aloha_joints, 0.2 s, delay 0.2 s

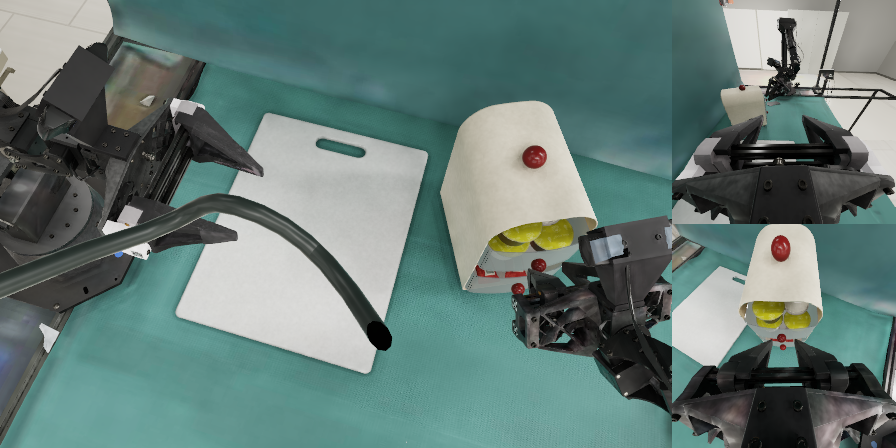R joints 12 -8 46 -61 56 112, 84 -147 150, 67 36 -65, 47 -88 0, 37. L joints 1 -53 69 0 -11 -1, 6 179 286, 2 -99 -10, -100 -2 3, 66. Camera -212 18 737, 43 13 -89, 29 -96 0
[0.011, -0.924, 1.203, -0.005, -0.184, -0.024, 1.00, 0.217, -0.148, 0.800, -1.068, 0.975, 1.962, 0.55]

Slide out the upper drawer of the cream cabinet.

[0.011, -0.924, 1.203, -0.005, -0.184, -0.024, 1.00, 0.188, -0.118, 0.797, -1.099, 0.938, 1.978, 0.54]
